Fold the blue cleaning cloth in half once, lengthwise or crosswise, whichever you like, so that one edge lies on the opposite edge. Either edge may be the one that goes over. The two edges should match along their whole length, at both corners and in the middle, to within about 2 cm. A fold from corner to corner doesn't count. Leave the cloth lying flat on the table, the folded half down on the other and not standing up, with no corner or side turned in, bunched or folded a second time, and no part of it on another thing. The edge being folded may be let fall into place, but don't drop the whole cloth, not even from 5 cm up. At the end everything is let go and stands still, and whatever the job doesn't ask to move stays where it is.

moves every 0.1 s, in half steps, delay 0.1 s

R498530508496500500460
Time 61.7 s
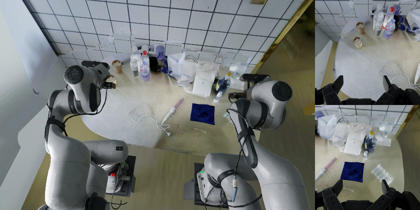C562 R616706374507588547600497491089e587658226 L435708392504589546599501490089e443659241

R499558514490502503460
R499552518492502502460
R499544518494502500461
R497552514492502500470
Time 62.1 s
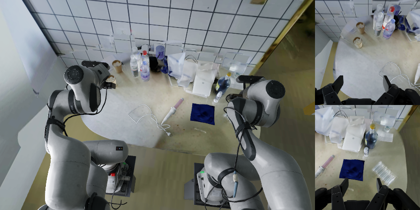C562 R616715376506591542599498490059e588651233 L435708392504589546599501490089e443659241

R497572520490502501479
R501546520494502500488
R499540514494502502500
R497550512492502502500
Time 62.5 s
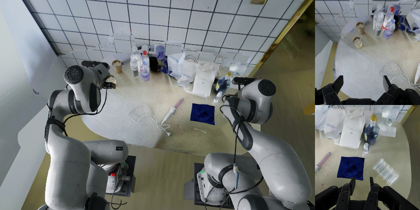C562 R615726379506593536599498489037e589645241 L435708392504589546599501490089e443659241

R497574520490502503500
R499548520494502500500
R499542514494502500500
R497548514492502502500
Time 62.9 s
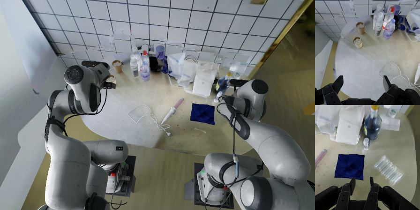C562 R615738382505595531599498488037e591638252 L435708392504589546599501490089e443659241

R497572520488502503500
R499548520494502502500
R499540516494502502500
R497550512492502502500
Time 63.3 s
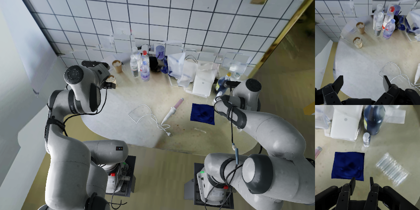C562 R615750385504597524599499487037e594633269 L435708392504589546599501490089e443659241

R495574518488502503500
R499548520494502500500
R499540514494502500500
R499550510492502502500
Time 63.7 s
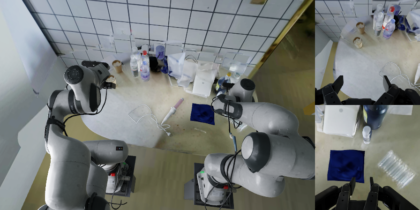C562 R614761388503598518599499486037e595631282 L435708392504589546599501490089e443659241

R497576516488502503500
R499550520
R499540512494502500500
R498548504492502502500
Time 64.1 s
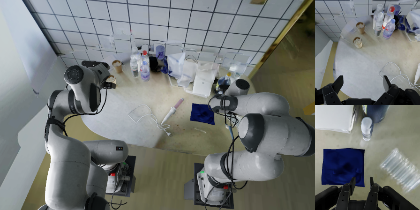C562 R614773390503599512599499484037e596631298 L435708392504589546599501490089e443659241

R498572508490502503500
R501552516
R501534510496502500500
R498526502494502502500
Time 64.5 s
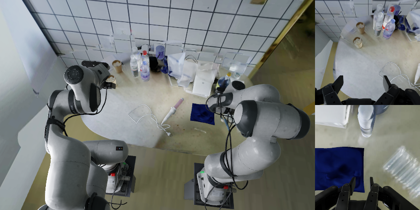C562 R614784391502600507599499483037e597634311 L435708392504589546599501490089e443659241

R498536504494502502500
R498532508496500500500
R498520504
R498514502498500500500
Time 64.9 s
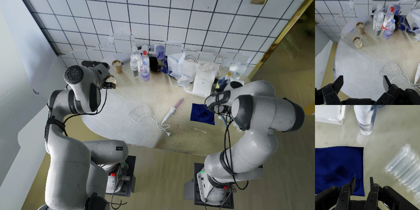C562 R614790391501600503598499482038e597636317 L435708392504589546599501490089e443659241

R500516504
R500516504496502502500
R500516504
R500514504
